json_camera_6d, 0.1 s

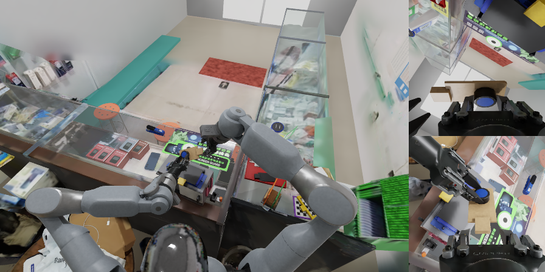R -8 56 968, -35 33 88, -13 -94 30, 49. L -92 94 1025, 26 -45 85, -88 24 40, 38. Camera 1154, 1 -67 -74
{"right": {"position": [-0.008, 0.056, 0.968], "rotation": [-0.927, 0.003, -0.375, -0.125, -0.945, 0.302], "gripper": 0.049}, "left": {"position": [-0.092, 0.094, 1.025], "rotation": [0.389, 0.857, 0.338, -0.885, 0.245, 0.397], "gripper": 0.038}}

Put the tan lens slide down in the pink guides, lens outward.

{"right": {"position": [-0.012, 0.061, 0.977], "rotation": [-0.926, 0.002, -0.378, -0.128, -0.943, 0.308], "gripper": 0.050}, "left": {"position": [-0.092, 0.094, 1.025], "rotation": [0.388, 0.857, 0.338, -0.884, 0.244, 0.398], "gripper": 0.012}}
